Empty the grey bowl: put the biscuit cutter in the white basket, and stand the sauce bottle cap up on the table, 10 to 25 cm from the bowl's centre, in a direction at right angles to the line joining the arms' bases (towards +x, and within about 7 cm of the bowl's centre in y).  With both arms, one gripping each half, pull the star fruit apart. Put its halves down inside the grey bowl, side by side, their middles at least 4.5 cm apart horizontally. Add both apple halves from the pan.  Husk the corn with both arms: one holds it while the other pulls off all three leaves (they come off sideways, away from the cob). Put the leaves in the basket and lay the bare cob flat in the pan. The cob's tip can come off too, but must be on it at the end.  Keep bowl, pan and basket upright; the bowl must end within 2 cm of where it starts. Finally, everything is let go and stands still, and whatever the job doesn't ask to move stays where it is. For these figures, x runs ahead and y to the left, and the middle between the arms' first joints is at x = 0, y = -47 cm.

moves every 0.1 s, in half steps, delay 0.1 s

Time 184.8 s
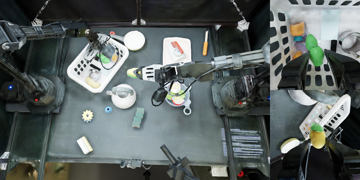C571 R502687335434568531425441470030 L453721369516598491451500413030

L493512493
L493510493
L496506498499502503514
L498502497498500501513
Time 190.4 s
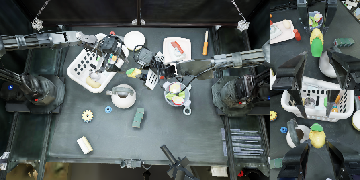C571 R501686336435572524537502593030 L490687338579554471468496405041

L503502498
hold
L503496501
L503496501
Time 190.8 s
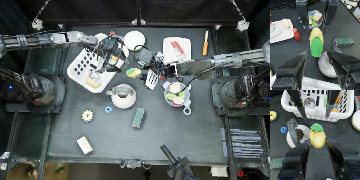C571 R501686336435572524537502593030 L490688338579554471468495405041

L502496503
hold
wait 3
L511508498494506499500
L518516496490512499500
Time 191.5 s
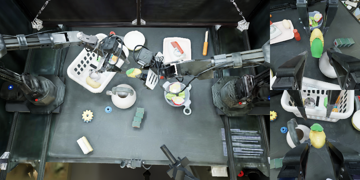C571 R501686336435572524537502593030 L491688338579554471468495405041

L514516496491510501500
L514512501494504499500
L515510498497502499500
L515508498
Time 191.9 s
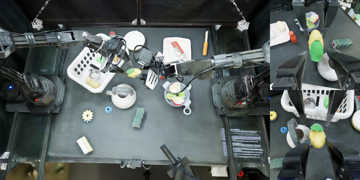C571 R501686336435572524537502593030 L493690337577553463462492408041

L511508495497502499500
L514506492
L514508492
L513508490
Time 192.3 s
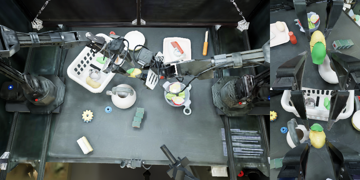C571 R501685336435572524537502593030 L496692336577552462461490408041

L507504493
L504502495
hold
hold
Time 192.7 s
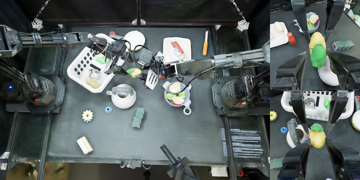C571 R501685336435572524537502593030 L497693335577552462461490408041

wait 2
L499500498500500500460
L500500500500500500460
L500498500500500500466
L500498500500500500467
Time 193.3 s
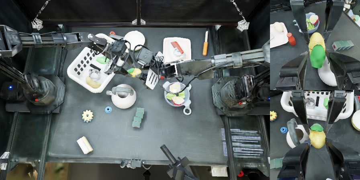C571 R501685336435572524537502593030 L497693335577552462461490409033

L500500500500500500467
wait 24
L498500501500500500514
L499500503500500500506
hold
hold
hold
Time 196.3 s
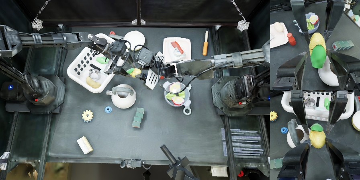C571 R501685336435572524537502593030 L497693335577552462461490409040

R502504499
hold
L496496500
L492490502
L493492504
L496492505
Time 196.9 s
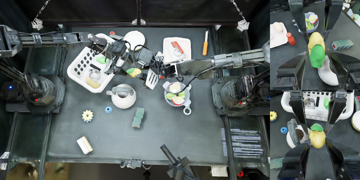C571 R501685336435572524537502593030 L497693335576552461460491409039

L498494504
L499494503
L497494502500498500460
L497494502500498500460
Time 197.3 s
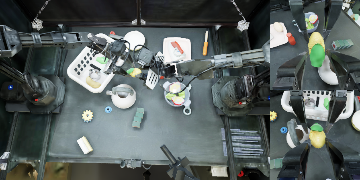C571 R501685336435572524537502593030 L497693335576552461460491409036

L499494503500498500467
L499494503499498498467
L499496503499498498467
hold
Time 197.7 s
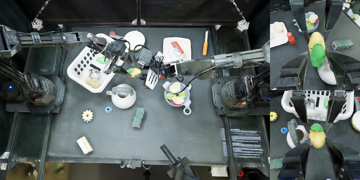C571 R501685336434571524537502593030 L497692335576552461460490409033

R503504501 L499496503
L500496500
hold
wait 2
R501504502
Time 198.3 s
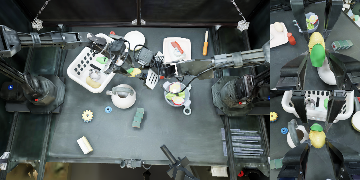C571 R501685336434571524537502593030 L497692335576552461461490409033

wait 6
L500500500500500500514
L500500500500500500513
L500500500500500500512
L499512494
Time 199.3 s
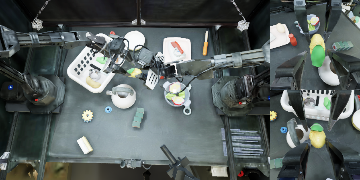C571 R501686336435572524537502593030 L497690336578550462462490408044

R498494501 L500512493
R500496500 L500512493
R499496498 L501510494
L500508496
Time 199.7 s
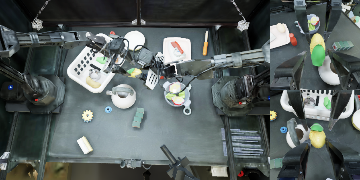C571 R501686336435572524537502593030 L497691336577551462462491408045

R497496499 L501506497
L501504497
R498496501
hold
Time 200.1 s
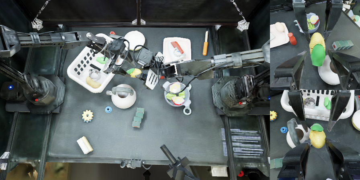C571 R501686336435572524537502593030 L497692336577551462461490408045

hold
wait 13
L500500500500500500460
L501500502500500500460
L500498500500500500467
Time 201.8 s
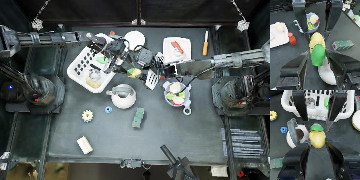C571 R501686336435572524537502593030 L496692336577552462461490408033

L500500500500500500468
L499502498500500500468
L500502500
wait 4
L499494503
L499488506498500497490
L498488508
L498484508497500495490
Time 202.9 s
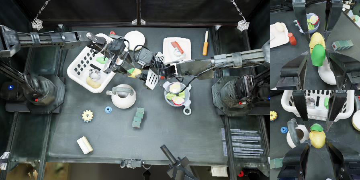C571 R501685336435572524537502593030 L497691336577551462461490408032

L497480511498500492490
L498478515498498489490
R501506497 L499476517496496490490
R500506496 L497482514496496493490
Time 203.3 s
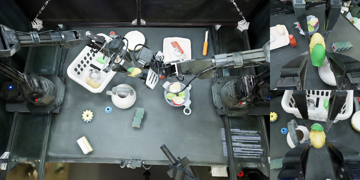C571 R501684337434571525537502593030 L496690337578548460460490409032

R501508494 L497478511497498495490
R500508493 L498476515
R501510494 L496472517
R501510494 L495468519
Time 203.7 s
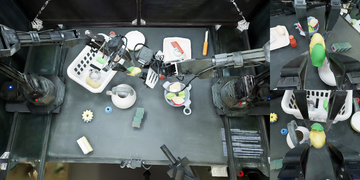C571 R501684337434571525537502593030 L496689337578547459460488409032

R502508496 L493468523502496496490
R502508496 L492464526502494496490
R501504494 L494470520504496495490
L495482515
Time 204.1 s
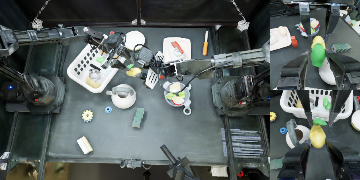C571 R501685337435572525538502593030 L496686339579547460460488409031

L496486509
L498486508
L496486509
L496486509
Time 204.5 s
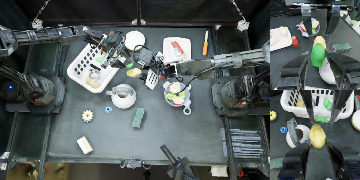C571 R501686336435572524537502593030 L495685339579546460461489409031

L498492508
L499496503
L500496500
L500498500
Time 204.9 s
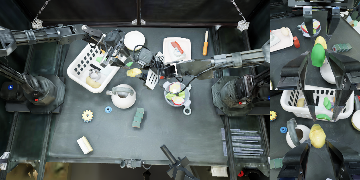C571 R501686336435572525537502593030 L495684340580546461461490408031

hold
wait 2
L487496510504498507490
L475492520507494512490
L458506535517490520490
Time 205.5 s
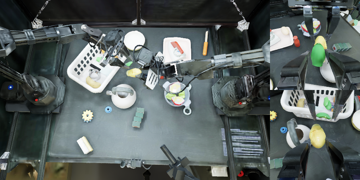C571 R501686336435572524537502593030 L494684341579548462462490408031

L448524549523488526490
L459526540519490519490
R498488527502502508490 L456536539519488523490
R496478554507502515490 L448548541521486530490
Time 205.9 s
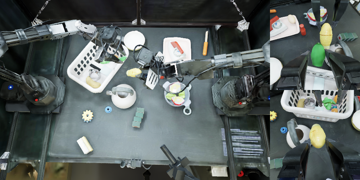C571 R501685336434571524537502593030 L487685348575561473469496405031

R496480551504504514490 L461538531516490523490
R500480568505506511490 L465534526516492518490
R497478572506506513490 L463538528515492521490
R497474586508506516490 L458542531517490525490
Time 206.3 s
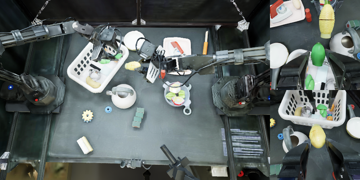C571 R500681344429565527537502593030 L480690354568572484475502403031

R500482566507506512490 L469532519512494519490
R500488566506504510490 L469532519512494516490
R498488569507502512490 L465536524514492519490
R497486591508506514490 L460540527516490523490
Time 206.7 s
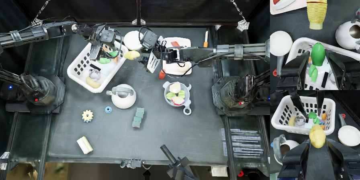C571 R499678355424558530538501593030 L475694359560579494480508402031

R502498572506506506490 L471530518512496519490
R500512568505502504490 L473530517512496519490
R494516574506498506490 L468536520513494520490
R494516593508500509490 L463542523516492523490
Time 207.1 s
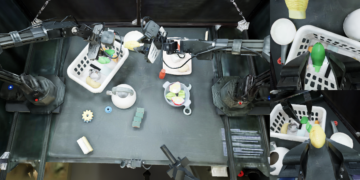C571 R499676366421552533538499592030 L469698364552585504484514402031

R496510570506502506490 L473534514512496519490
R497522563503500505490 L480540510510498517490
R491534562502496503490 L480550510510496517490
R493548577504496502490 L477560509510494520490
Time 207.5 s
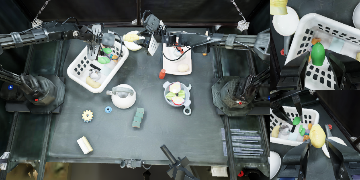C571 R498680376419548533536497593030 L465701368544589513487520403031

R498532562 L483548506508498516490
R499538555500500500490 L488554500505502511490
R496550554497498499490 L493562497501502506490
R493562561497496499490 L492570495
